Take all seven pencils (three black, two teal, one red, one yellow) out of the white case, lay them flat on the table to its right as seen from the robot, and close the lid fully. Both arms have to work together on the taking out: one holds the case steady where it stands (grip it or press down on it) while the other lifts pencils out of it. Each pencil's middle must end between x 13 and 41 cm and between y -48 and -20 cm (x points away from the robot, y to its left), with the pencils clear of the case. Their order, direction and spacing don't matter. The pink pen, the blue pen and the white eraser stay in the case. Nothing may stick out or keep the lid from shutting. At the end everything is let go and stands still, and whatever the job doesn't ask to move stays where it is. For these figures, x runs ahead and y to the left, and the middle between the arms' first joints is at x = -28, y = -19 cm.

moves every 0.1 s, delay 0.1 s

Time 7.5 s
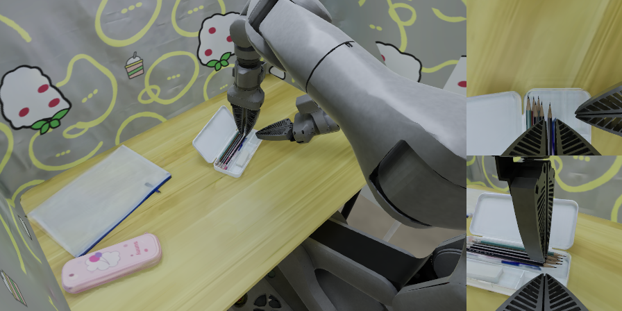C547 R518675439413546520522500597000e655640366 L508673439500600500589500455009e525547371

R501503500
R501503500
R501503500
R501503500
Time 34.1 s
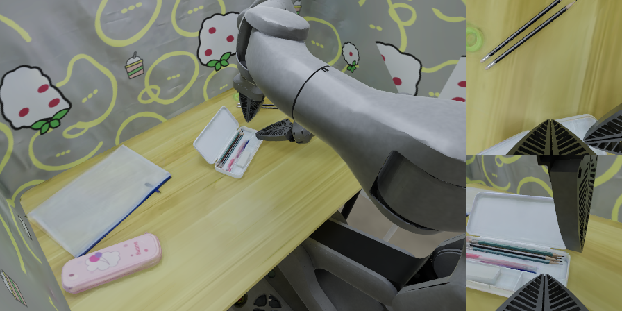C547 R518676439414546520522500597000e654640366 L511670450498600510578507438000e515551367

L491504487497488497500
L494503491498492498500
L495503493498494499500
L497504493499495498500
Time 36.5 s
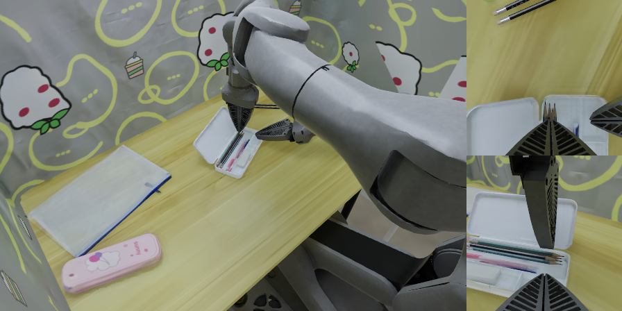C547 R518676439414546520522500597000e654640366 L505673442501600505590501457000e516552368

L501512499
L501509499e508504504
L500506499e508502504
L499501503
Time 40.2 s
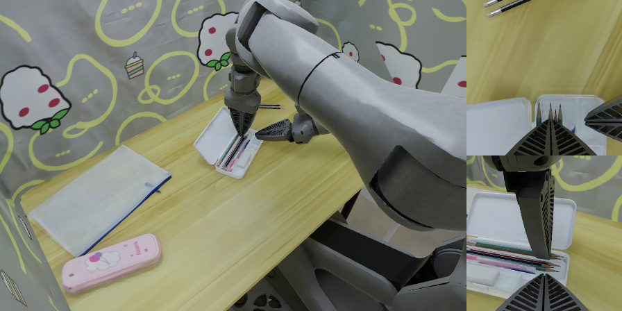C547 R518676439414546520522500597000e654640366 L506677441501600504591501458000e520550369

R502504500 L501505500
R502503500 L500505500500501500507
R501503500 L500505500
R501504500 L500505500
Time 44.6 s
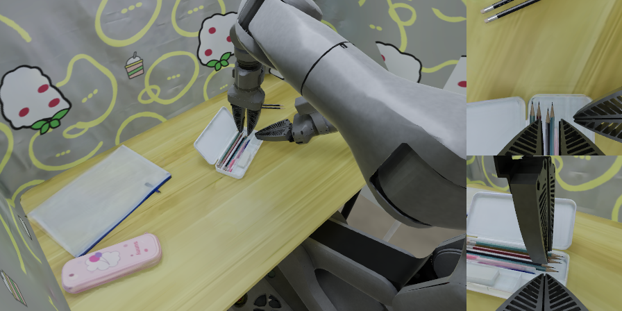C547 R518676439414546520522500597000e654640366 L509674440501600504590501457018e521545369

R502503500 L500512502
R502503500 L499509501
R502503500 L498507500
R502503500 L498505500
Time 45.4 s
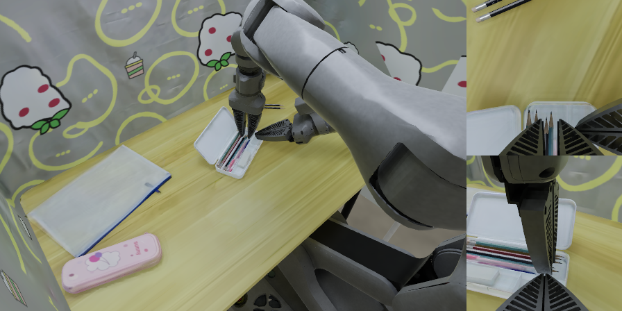C547 R518676439414546520522500597000e654640366 L510678441501600504590501457016e522549370

R502503500 L498506498
R502503500 L499504497499500500495
R501503500 L499503497499500500495
R502503500 L499503498499500500495
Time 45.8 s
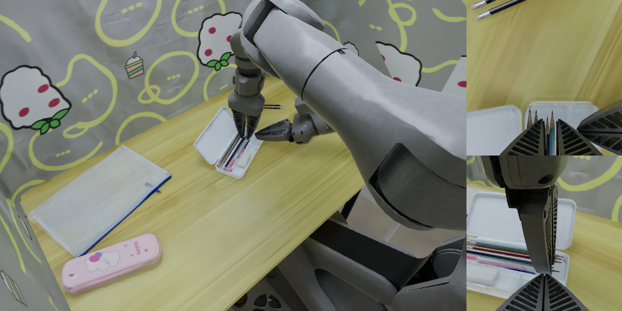C547 R518676439414546520522500597000e654640366 L509679441501600504591501458012e522550370

R502503500 L499502499500500500495
R501503500 L499502499500500500495
R501503500 L499502498500500500495
R502503500 L500502498499500500507
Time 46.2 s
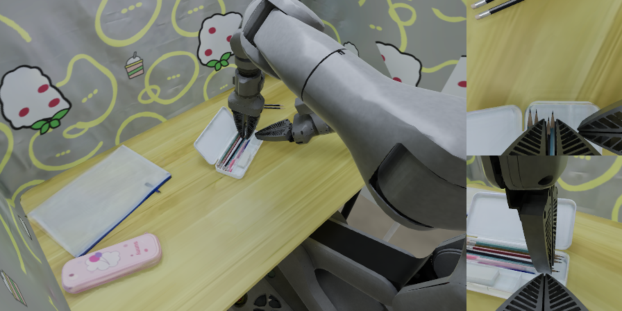C547 R518676439414546520522500597000e654640366 L509679441501600504590501457009e523550370

R502503500 L500502498
R502503500 L500495499
R502503500 L499489499
R502503500 L499477500
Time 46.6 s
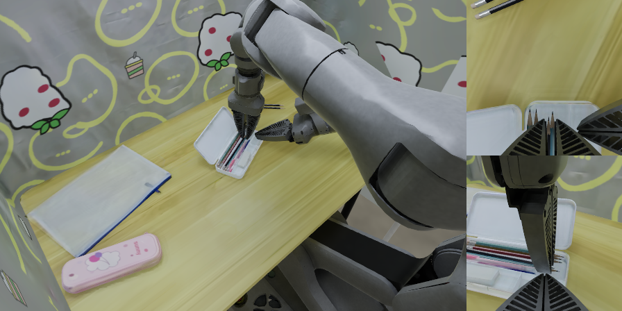C547 R518676439414546520522500597000e654640366 L509678441501600504591500457009e523549370

R501503500 L499469501
R501503500 L498477502
R502503500 L498490501
R502503500
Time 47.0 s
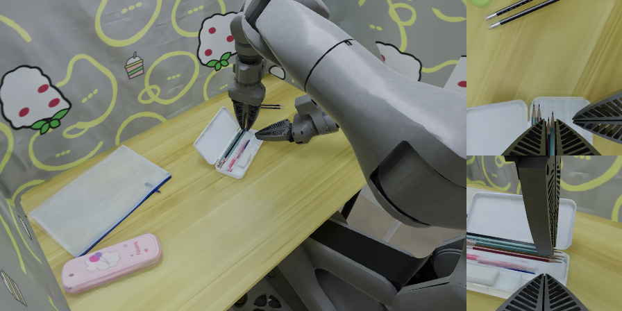C547 R518676439414546520522500597000e654640366 L509670441501600504590501457009e523544370

R501503500
R502503500
R502503500
R501503500
R501503500
R502503500
R502503500
R502503500
R501503500
R501503500
R502503500 L509495508502508503500
R502503500 L518489515504515505500
R501503500 L524485521505519506500
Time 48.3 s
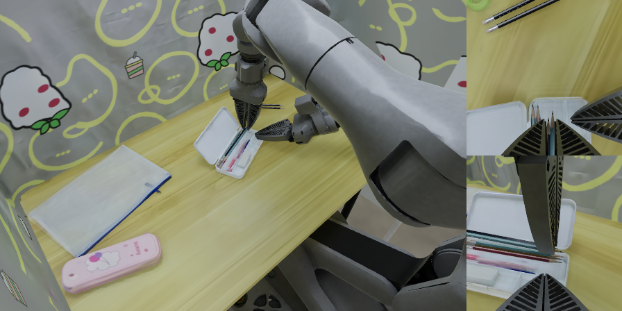C547 R518676439414546520522500597000e654640366 L511669442499600505588503452009e524543369

R501503500 L524485521505520506500
R502503500 L525488523505520506500
R502503500 L526490524505520505500
R502503500 L527493524505520504500e507497501
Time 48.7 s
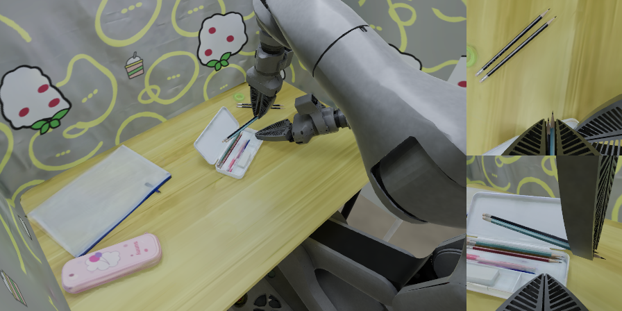C547 R518676439414546520522500597000e654640366 L520664451494599512571513431009e527537369

R501503500 L527495524504520503500e505500501
R501503500 L528499522503520502500
R502503500 L528501523504520502500
R502503500 L526501524504520502500
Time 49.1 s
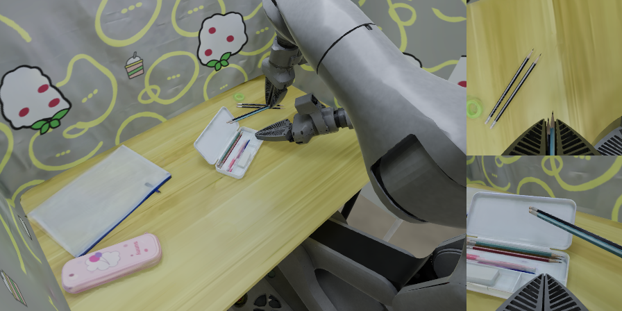C547 R518676439414546520522500597000e654640366 L530661460494598520549520415009e530537370

R502503500 L525502522503520502500
R501503500 L521506520503520501500e501514504
R501503500 L519510517502520501500e497517504
R502503500 L512519511501519500500
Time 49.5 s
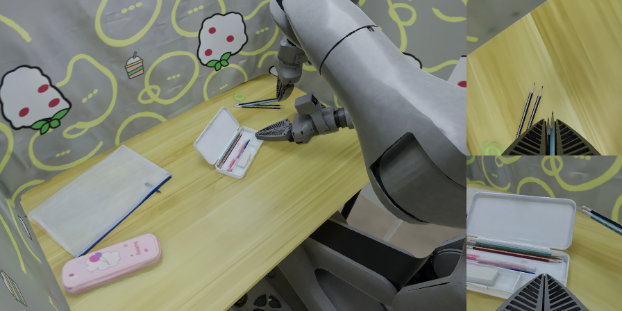C547 R518676439414546520522500597000e654640366 L539662469497597526523526406009e533540371

R502503500 L508524508500520499500
R502503500 L504532504499518499500
R501503500 L503535503499514499500
R501503500 L504527500499508499500
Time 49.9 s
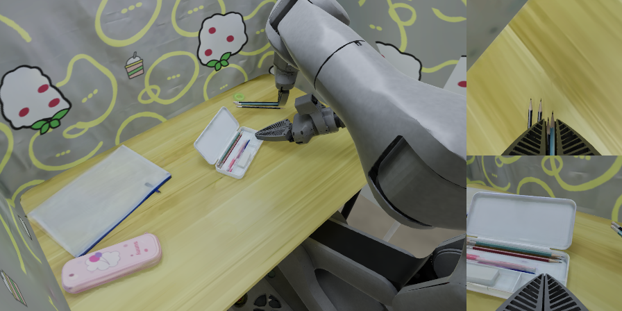C547 R518676439414546520522500597000e654640366 L540671472504596526499526403009e532549373

R502503500 L505517499499503499500e497517501
R502503500 L503512499e495512500
R502503500 L499512497
R502503500 L499508498
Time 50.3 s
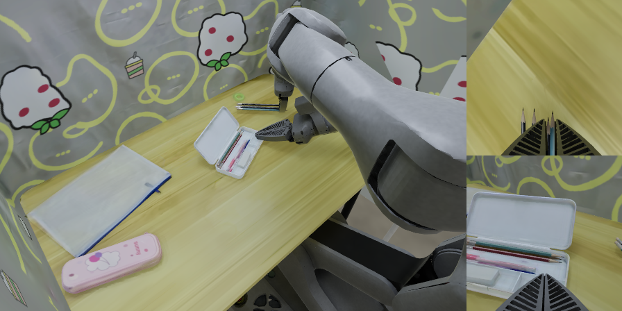C547 R518676439414546520522500597000e654640366 L542677472506597525494525403009e533556373

R501503500 L500503500500500500514
R501503500 L500502500501500500507
R502503500
R502503500
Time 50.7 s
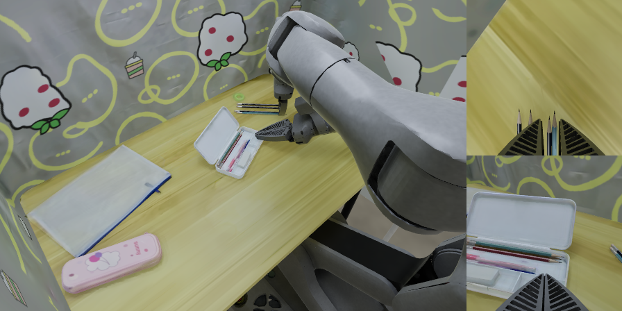C547 R518676439414546520522500597000e654640366 L542679472506597525495526403018e532557373

R501503500
R501503500
R502503500
R502503500 L501496500
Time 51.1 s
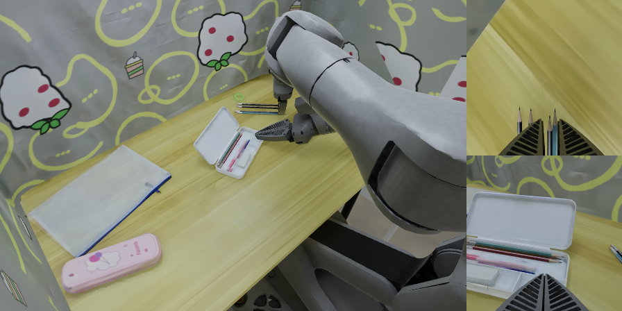C547 R518676439414546520522500597000e654640366 L541678472506597526495526404017e531556373

R502503500 L501492500
R501503500 L500478500
R501503500 L500467500
R502503500 L498476501
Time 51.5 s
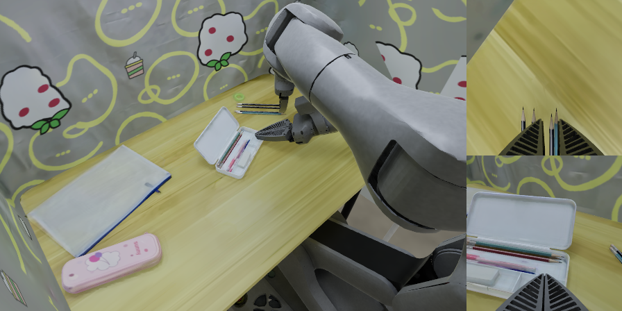C547 R518676439414546520522500597000e654640366 L542673472506597525494526404017e531554373

R502503500 L498490501e494498498
R502503500 Le495503499
R501503500 L498503497
R501503500 L499502498
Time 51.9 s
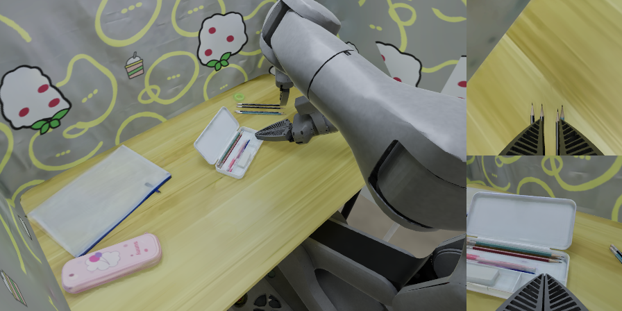C547 R518676439414546520522500597000e654640366 L542668472506596526494526404017e529550372

R502503500
R502503500
R502503500
R502503500
R501503500
R501503500
R502503500
R502503500
R502503500 L488500490498501501500
R502503500 L477500480496502502500
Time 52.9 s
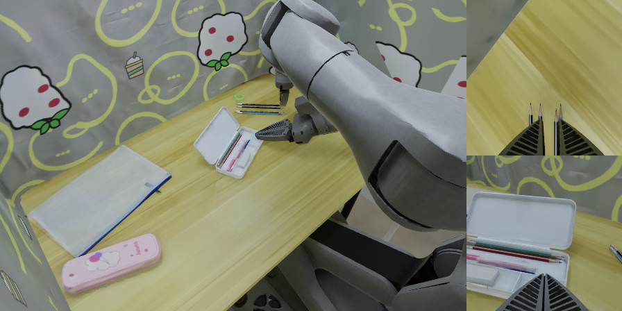C547 R518676439414546520522500597000e654640366 L541669471506597525494525403017e527550372

R501503500 L471498478495503502500
R501503500 L471497478495503501495
R502503500 L470498477496502501495
R502503500 L471498477496502502495
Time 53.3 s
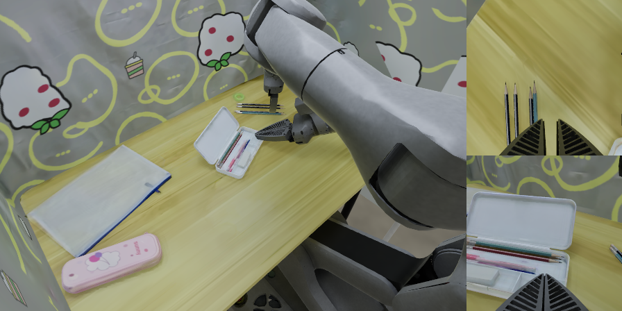C547 R518676439414546520522500597000e654640366 L531669462505598518491519402012e521548369

R502503500 L471498477495502502495
R502503500 L471499478495503501495e483498491
R501503500 L472500478496502501496e483499491
R501503500 L475503478496502501500
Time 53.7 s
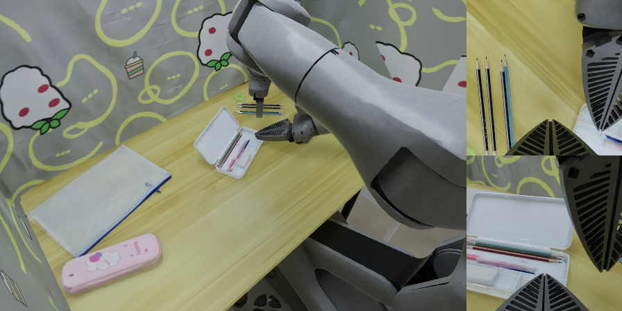C547 R518676439414546520522500597000e654640366 L519669453503599512487512402000e515546367

R502503500 L478503481496502501500
R502503499 L482501486497502501500
R502503500 L484501489498501501507
R502503500 L488500492
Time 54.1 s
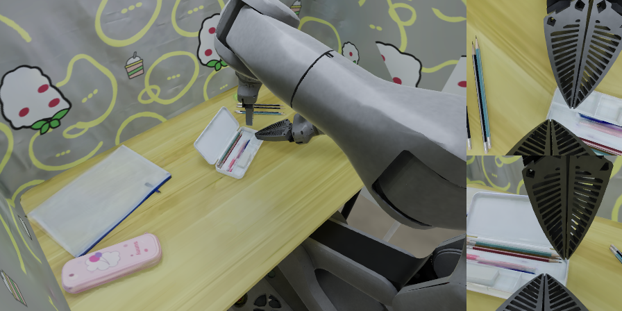C547 R518676439414546520522500597000e654640366 L512671446502600507485507401000e511546364

R501503500 L491502493499501500500
R501503499 L492503494
R502503499 L493503495499500501500
R502503500 L495503496e505498502
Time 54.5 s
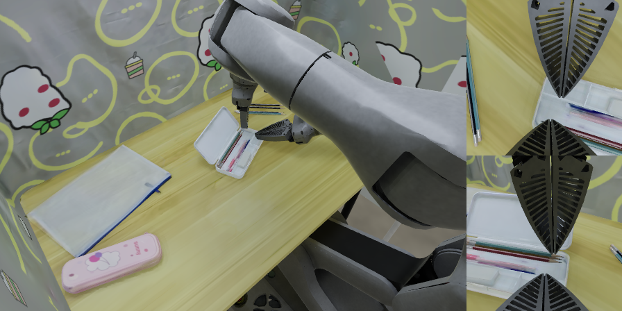C547 R518676439414546520522500597000e654640366 L508672444501600505484505401000e510546363

R502503500 L496503496e505498503
R502503499 L499499500500501499500
R502503499 L499500499
R502503500 L499502498
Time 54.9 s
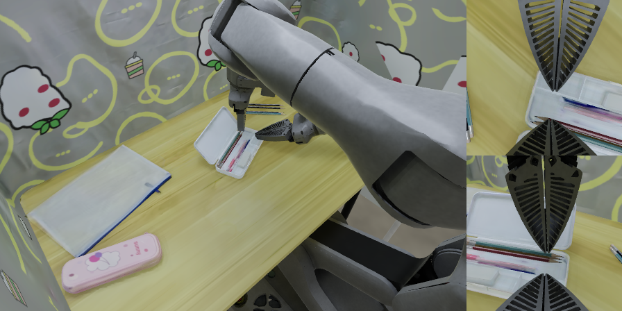C547 R518676439414546520522500597000e654640366 L506673442500600505484504401000e510545364

R502503500 L500502498
R502503499
R502503499
R502503500
R502503500
R502503499
R502503499
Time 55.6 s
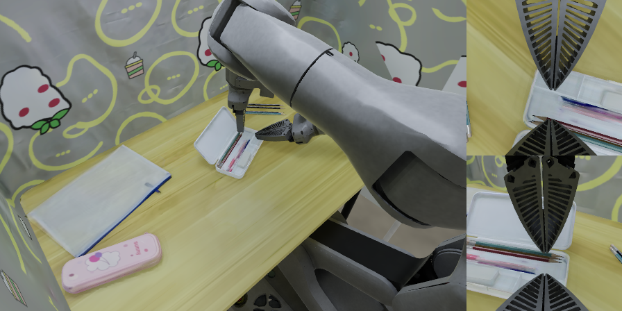C547 R518676439414546520522500597000e654640366 L505673442501600504484504401000e510546364

R502503500
R502503500
R502503499
R502503499
R502503500
R502503500
R502503499 L500504499
R502503499 L501508499499500501500
R501503500 L500508499
R502503500 L498506500
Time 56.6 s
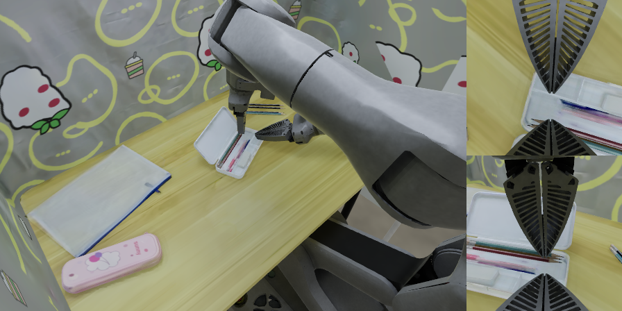C547 R518676439414546520522500597000e654640366 L506675441501600504484504401000e510547364

R502503499 L496505500
R502503499 L496504501
R502503500 L497503502
R502503500 L497503502
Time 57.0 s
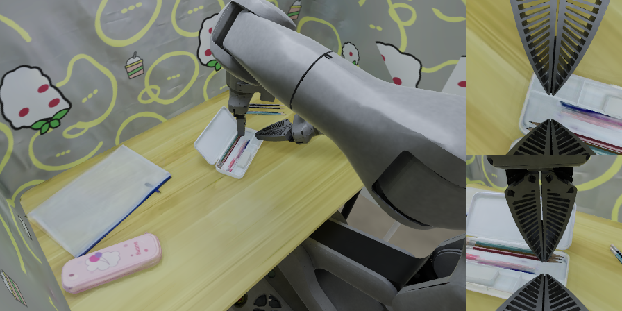C547 R518676439414546520522500597000e654640366 L506677441501600503484503401000e511548365

R501503499 L499502500
R501503499 L501501499
R502503500 L502500498
R502503500 L501498499e504493501
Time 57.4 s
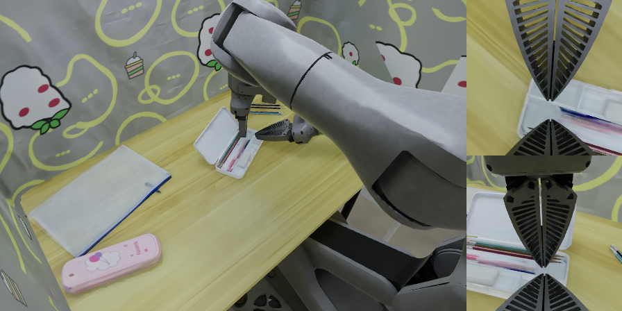C547 R518676439414546520522500597000e654640366 L508678441501600503484503401000e511548365

R502503499 L501498499e504492501
R502503499 L504496501
R502503500 L503496501
R502503500 L500496501
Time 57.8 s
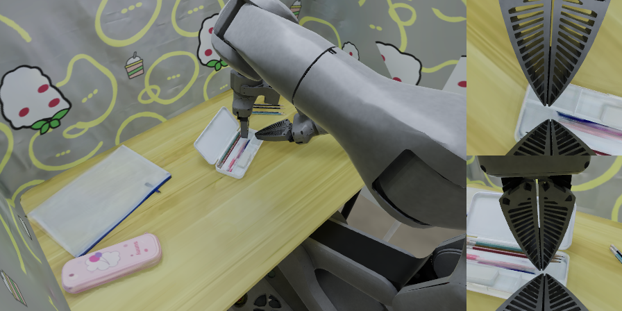C547 R518676439414546520522500597000e654640366 L509678440501600503484503401000e512546365

R502503499 L499496501
R502503499 L499496501
R502503499 L493489503
R502503500 L488482505
